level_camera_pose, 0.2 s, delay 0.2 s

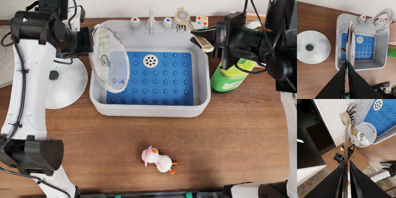R 106 451 322, -75 45 49, 7 79 -61, 14. L -174 616 394, 20 90 38, 97 -24 4, 6. Camera 894, 1 93 36, 100 -1 0
R527613330425545549507579439014 L456654349520590538597476504006

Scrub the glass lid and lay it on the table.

R527613330425545549507579439000 L451664349515592537599484501000
